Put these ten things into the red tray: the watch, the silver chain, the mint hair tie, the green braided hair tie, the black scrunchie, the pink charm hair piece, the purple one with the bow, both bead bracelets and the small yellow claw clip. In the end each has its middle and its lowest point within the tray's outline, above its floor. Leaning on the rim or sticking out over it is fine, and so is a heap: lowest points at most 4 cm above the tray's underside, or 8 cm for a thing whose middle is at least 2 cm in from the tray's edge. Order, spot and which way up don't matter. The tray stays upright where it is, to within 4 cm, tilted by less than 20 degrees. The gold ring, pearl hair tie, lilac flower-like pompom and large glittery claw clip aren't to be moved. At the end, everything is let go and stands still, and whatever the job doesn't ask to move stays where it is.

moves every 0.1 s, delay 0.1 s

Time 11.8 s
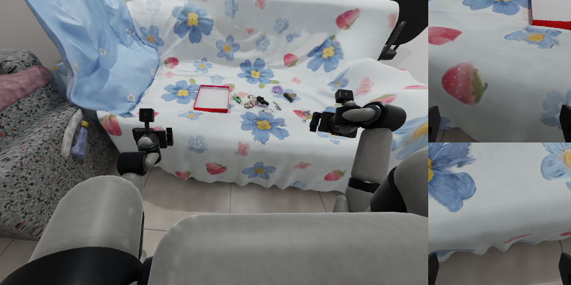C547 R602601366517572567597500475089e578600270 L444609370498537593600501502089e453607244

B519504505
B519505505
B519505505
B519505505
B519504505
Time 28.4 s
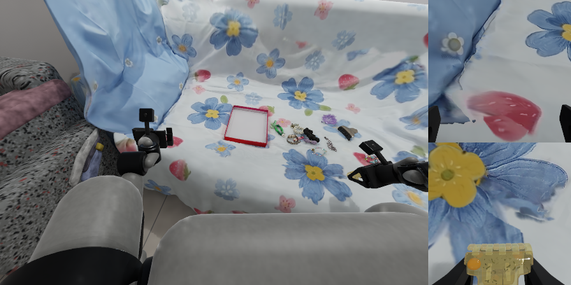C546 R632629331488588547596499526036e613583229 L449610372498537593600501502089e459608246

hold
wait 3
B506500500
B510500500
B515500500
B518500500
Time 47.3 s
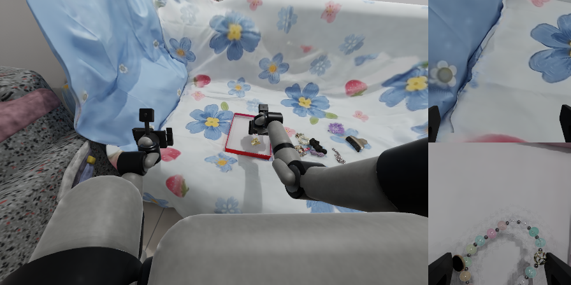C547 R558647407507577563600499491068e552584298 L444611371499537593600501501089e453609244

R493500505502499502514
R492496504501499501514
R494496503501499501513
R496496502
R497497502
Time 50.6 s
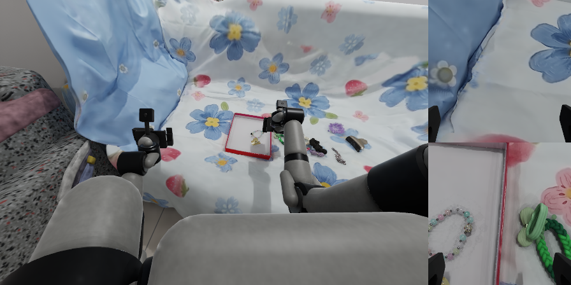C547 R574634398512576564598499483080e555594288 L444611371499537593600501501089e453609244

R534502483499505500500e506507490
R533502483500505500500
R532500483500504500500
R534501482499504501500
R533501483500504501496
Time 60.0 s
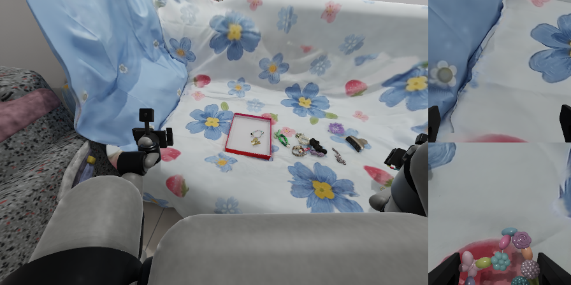C547 R685636347543575550576499435056e595584277 L445611371499537593600501501089e453609244

R498501500
hold
hold
hold
hold
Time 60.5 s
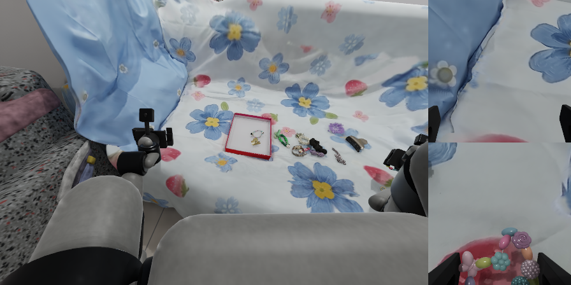C547 R684637347542576550576500435056e594585277 L445611371499537593600501501089e453609244

hold
R496491501
R492483503500499501490
R481483510501498500490
R472489512501497499490
R464500513500497500490
R464505510498497500490
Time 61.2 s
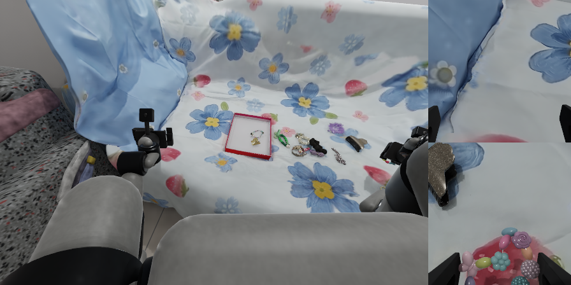C547 R676630350541575552578501438056e590589276 L445611371499537593600501501089e453609244

R464502513499497500490
R466499513500497500490
R466499513
R466501512499498500490
R465501513500497500490
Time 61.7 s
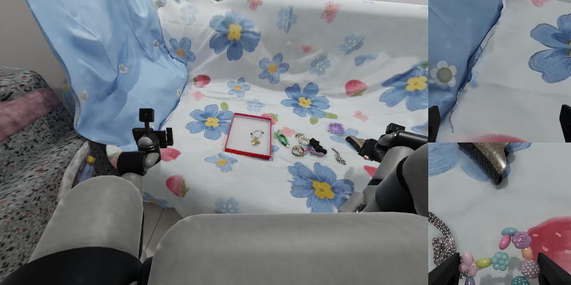C547 R658631356537576553581501441056e581596275 L445611371499537593600501501089e453609244

R466500513500497499490
R466500512499497499490
R465500513500497500490
R466498513500497500490
R466499512
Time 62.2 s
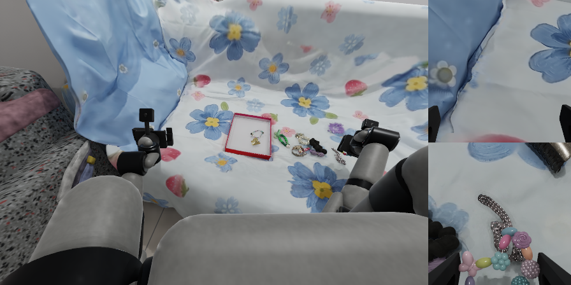C547 R640632363534576555584501446056e573600275 L444611371499537593600501501089e453609244

R465499513500497499490
R465499513500497500490
R466500511499497500490
R467498512
R466498513500497500490
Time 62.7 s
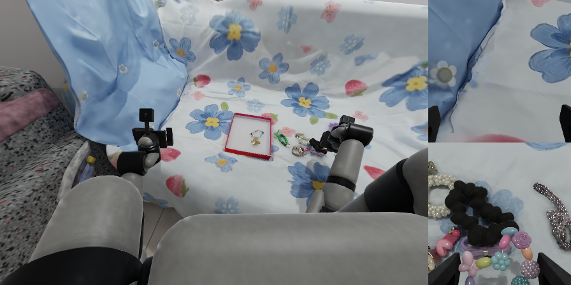C547 R623632369531577556587501451056e565602276 L444611371499537593600501501089e453609244

R466498513500497500490
R467498512500497499490
R466498513
R466498513500498500490
R466498513501497500490
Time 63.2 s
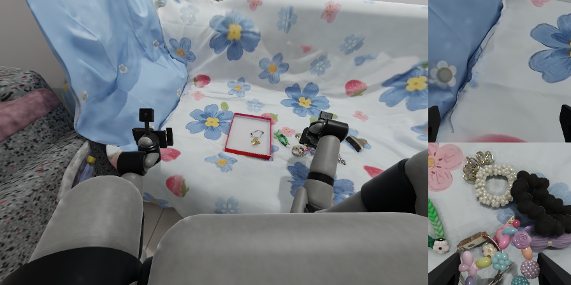C547 R605632375528577557589501455056e557602278 L444611371499537593600501501089e453609244

R467498513501497499490
R467499512500497499490
R466497514
R466498514500498500490e475493508
R466497515501497500490e474492508
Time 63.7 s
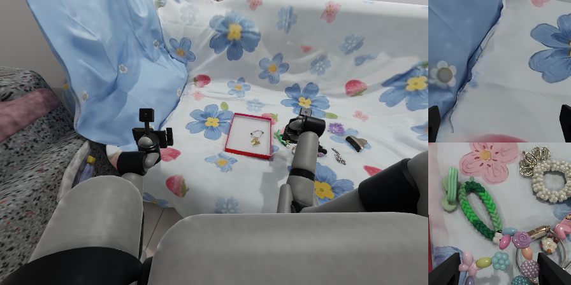C547 R589632381526577558591500459056e549601280 L444611371499537593600501501089e453609244

R463496516502496501490
R462497516501496501490
R466499513500497500490
R467497514
R465495515501497499490e478487508
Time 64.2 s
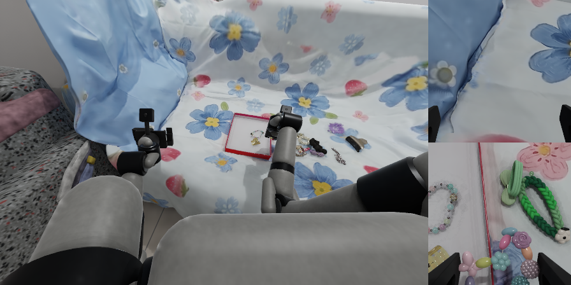C547 R571633387522578559594501465056e539597283 L444611371499537593600501501089e453609244

R464495515501497499490e478486508
R462494517502497501490
R464496515501497500490
R467494515501497499490
R466494517501497499490
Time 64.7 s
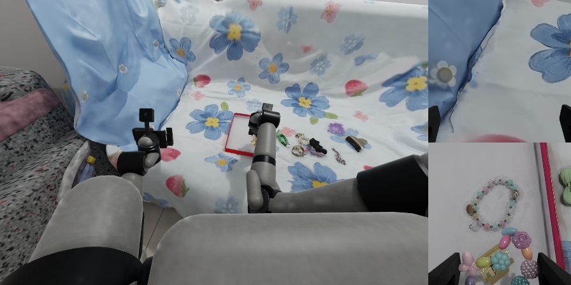C547 R553634393519578560595501469056e530592286 L444611371499537593600501501089e453609244

R466495517501497500490
R470504514
R476513512502498499490
R486525507
R494530504
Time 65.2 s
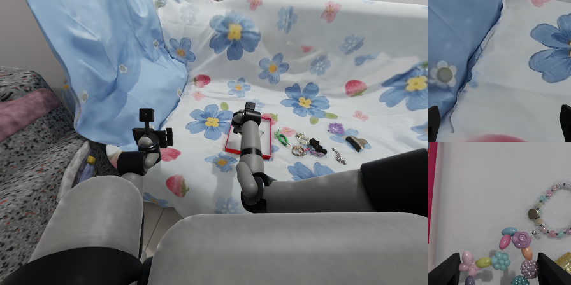C547 R537639399515577562597501475056e527587290 L444611371499537593600501501089e453609244

R501517503
R501502504
R503499505
R502504504
R504506500500501499514
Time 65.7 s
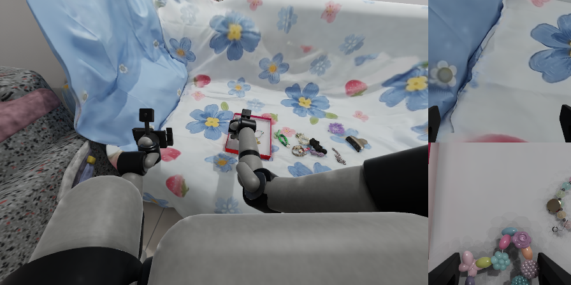C547 R535648400515577562597502475056e528585292 L444611371499537593600501501089e453609244

R505501501500501499514
R503495503501501499513
R503494504
R503496503
R502496502
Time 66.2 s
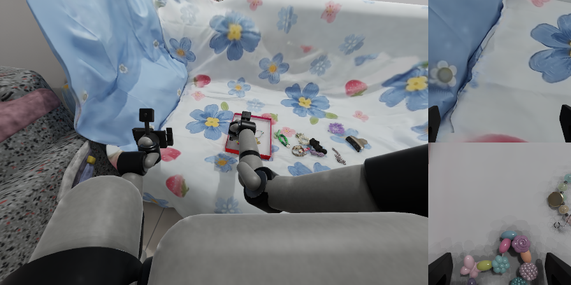C547 R536649400515578561597501475068e528585292 L444611371499537593600501501089e453609244

R503497501
R501487498
R500474495
R497466494
R495467491
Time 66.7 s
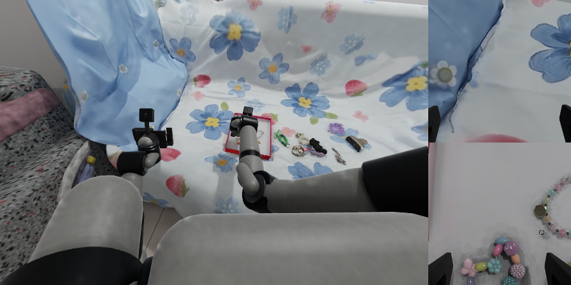C547 R537641400517576562597500474068e527587290 L444611371499537593600501501089e453609244

R497482493
R499496497
R500503497
R500503497
R500501498
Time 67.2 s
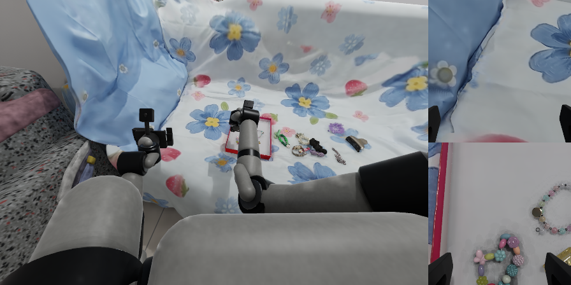C547 R536634398516576563597501474068e525588288 L444611371499537593600501501089e453609244

hold
hold
hold
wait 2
R510500497499499500500
R520500494498498501500
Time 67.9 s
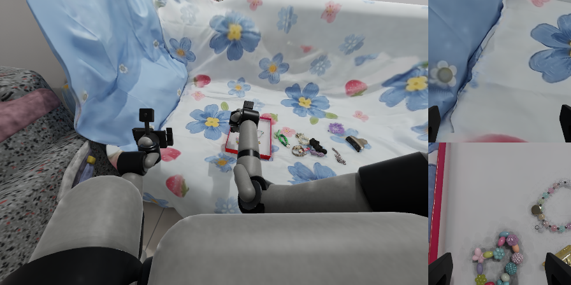C547 R536635398516577562597501474068e525588288 L444611371499537593600501501089e453609244

R531499492498497501500
R534499491498497500500
R536498491498497500500
R536499491497497501500
R538498492498497500496
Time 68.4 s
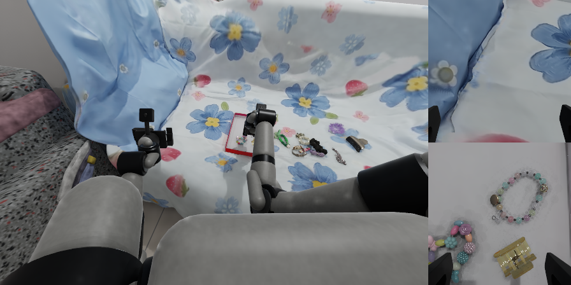C547 R551636392512581558598501479068e533593286 L444611371499537593600501501089e453609244

R537496493498497500500
R536496492498497500500
R538495493498497500500
R537495493498497500500
R537495492498497500500
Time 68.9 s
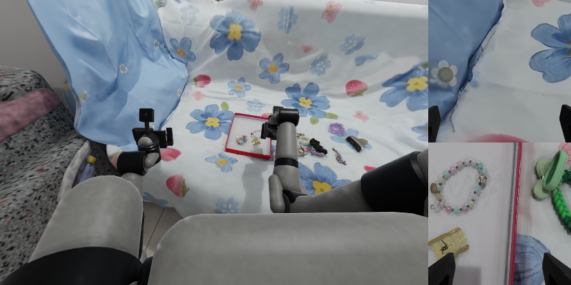C547 R569636387509584554599500483065e547597285 L444611371499537593600501501089e453609244

R537495492498497500500
R537496492498497500500
R538495492498497500500
R537494492498497500500
R538494492498497500495
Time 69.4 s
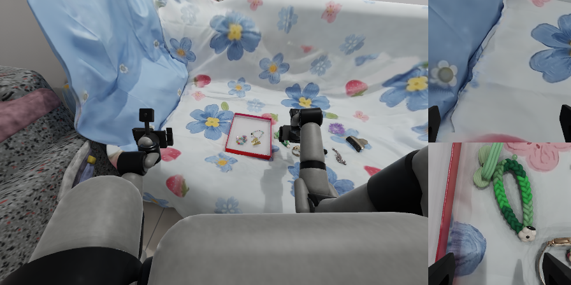C547 R586637382505587550599501488065e563597283 L444611371499537593600501501089e453609244

R537495491498497500495
R537496491497497500500
R537497490497497500500
R538495491497497500500
R538495491497497500500
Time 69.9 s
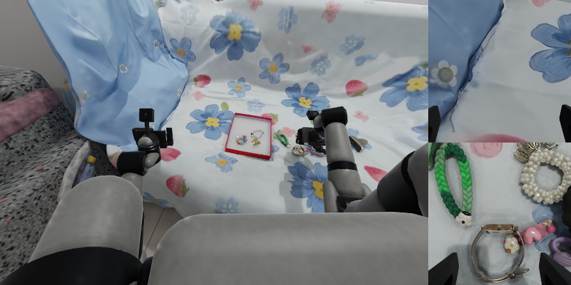C547 R604636377503589545600501493060e579594280 L444611371499537593600501501089e453609244

R538494493498497500500
R538494493498497500500
R538494492498497500500
R537494492498497499500
R537493492498497499495
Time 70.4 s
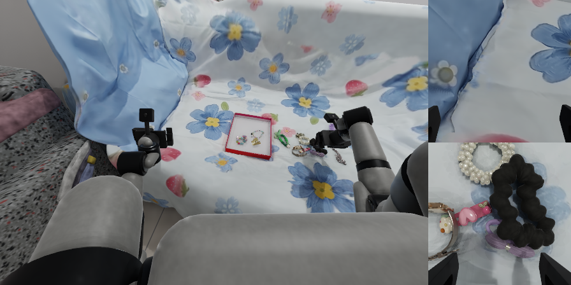C547 R622637372500592540600500498060e592586278 L444611371499537593600501501089e453609244

R536494492498496500495
R537494492498496500500
R532496493498497500500
R521496496
R514499498499498500500
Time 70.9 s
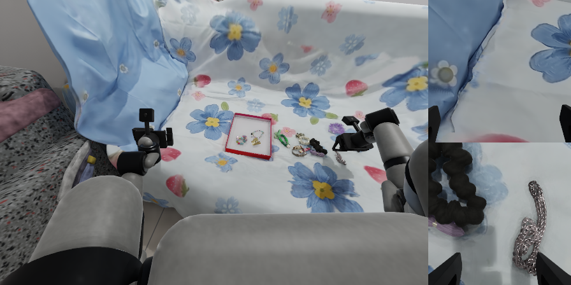C547 R639637367500593536600500502055e600579277 L444611371499537593600501501089e453609244

R512504499
R512504498500498501500
R510502499
R509499500500498500500
R506497502
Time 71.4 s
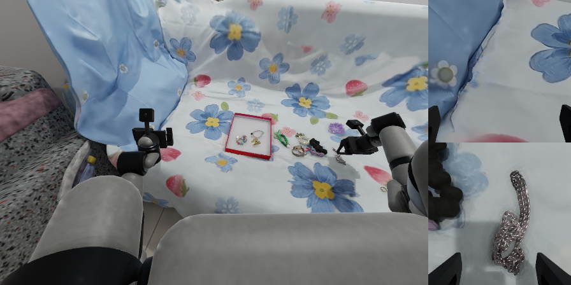C547 R644640365498594534600501504055e601576279 L444611371499537593600501501089e453609244

R503498503
R501500503
R500503502
R499505502
R499503503
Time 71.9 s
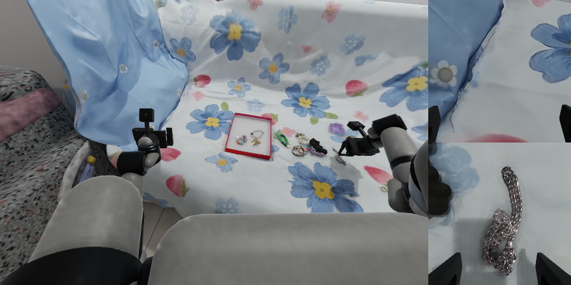C547 R646642365498594534600501504055e601575280 L444611371499537593600501501089e453609244

R500499503
R500496504
R501495504
R500495504
R500496503
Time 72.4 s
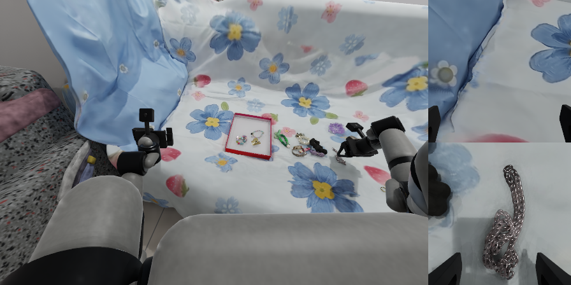C547 R646643365498594534600501505055e601575280 L444611371499537593600501501089e453609244

R500497502
R500498501
R500498501
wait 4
R500502501
R501505501
R500506501
R499507501
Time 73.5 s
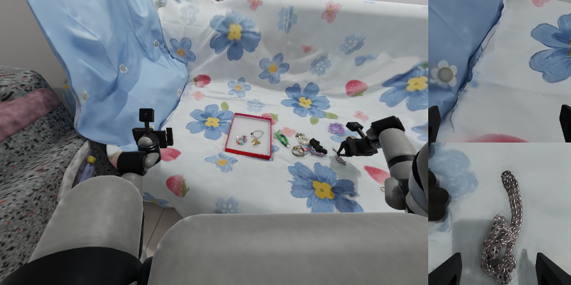C547 R646644366498594535600501505055e600575281 L444611371499537593600501501089e453609244

R499507501
R500505501
R500506501
R500506501
R499505501
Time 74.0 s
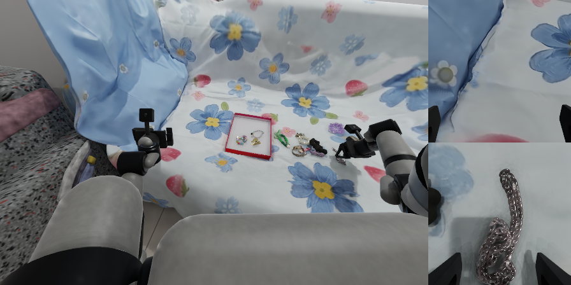C547 R647647366498594534600501505055e599574283 L444611371499537593600501501089e453609244

R499503500
hold
R500503500
R500506500
R499506500
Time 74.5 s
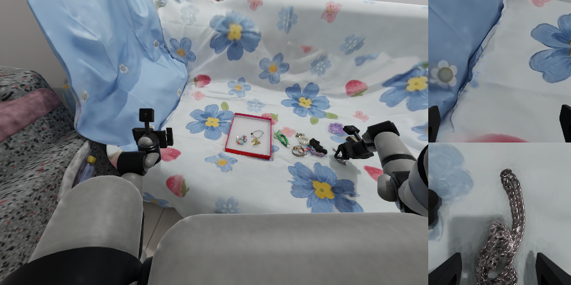C547 R647649366498594534600500505055e598574284 L444611371499537593600501501089e453609244

R498504500
R500503500
R500504500
R500504500
R500503501
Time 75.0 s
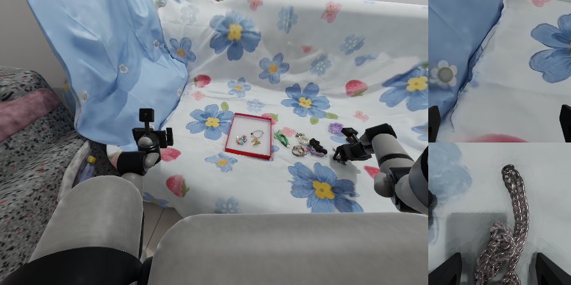C547 R646652366498594534600500505055e597573286 L444611371499537593600501501089e453609244

R499504500
R500500500
R500500500
R500502499
R499501498
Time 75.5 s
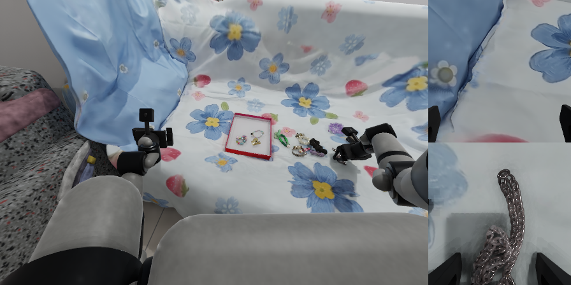C547 R647652367498594535600500505055e596571288 L444611371499537593600501501089e453609244

R498501498
R499502498e501505496
R501504496e500502498
R498503498500500501460e501502498
R496502500500499500460e502502496
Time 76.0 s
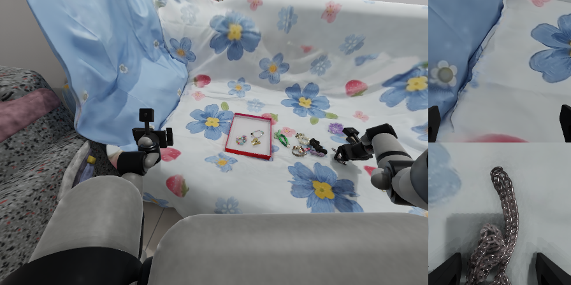C547 R648652366499594535600500504047e596571289 L444611371499537593600501501089e453609244

R500500500500500500500 B500500500
R500500500500500500512
R500500499500500500512
R499500500500500500510
hold
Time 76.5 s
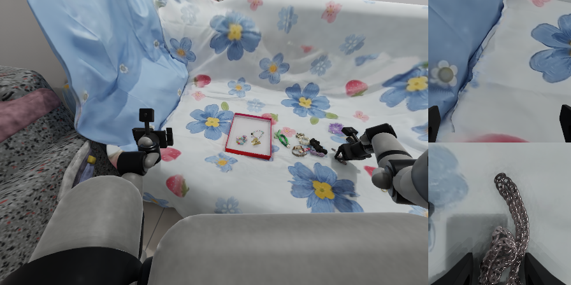C547 R647652367498593535600500505038e596571289 L444611371499537593600501501089e453609244

hold
R500500498500500500462
R500500498500500500462
R501500499500500500472e499498501
R502500499499500500473e499496503
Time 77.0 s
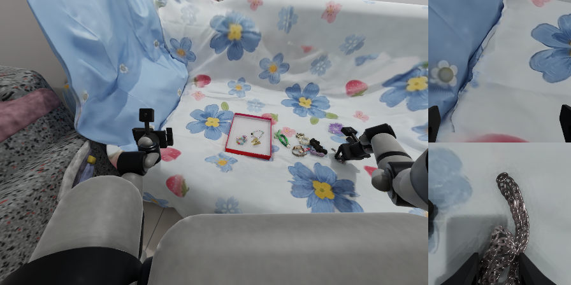C547 R646652367497593536600501505029e596572288 L444611371499537593600501501089e453609244

R500500500500500500473
R495487502e509507486
R497476500
R510466496
R512461496
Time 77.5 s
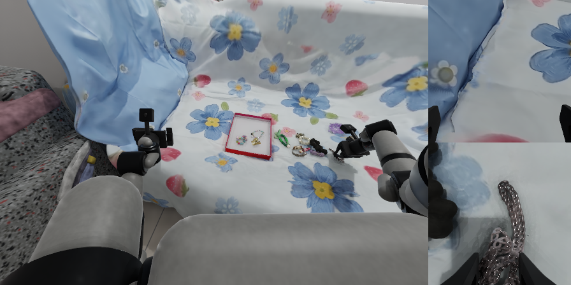C547 R644647368496594535600502506029e599574284 L444611371499537593600501501089e453609244

R507475499
R507490499
R505500497
R504499499
R504498500
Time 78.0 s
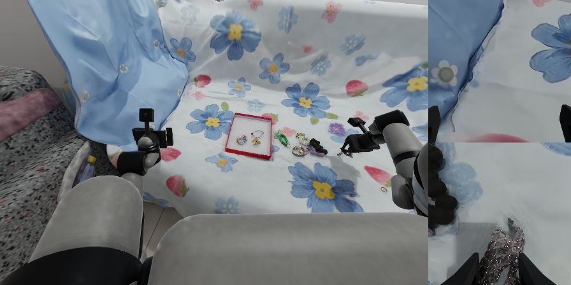C547 R646639367498594535600501506029e602573281 L444611371499537593600501501089e453609244

R504497501
R503497501
R502497501
R500497502
R500498501
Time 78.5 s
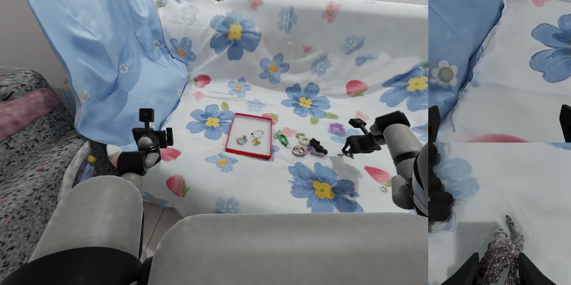C547 R647639366498594535600501505029e602573281 L444611371499537593600501501089e453609244

hold
hold
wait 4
R500489500
R500479500
R498469501
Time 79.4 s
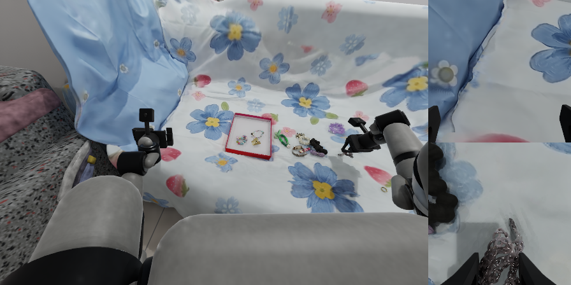C547 R646637367497594535600501506029e602573280 L444611371499537593600501501089e453609244

R495466501
R483473506501500500490
R474483509
R468493511502500500490
R465501512
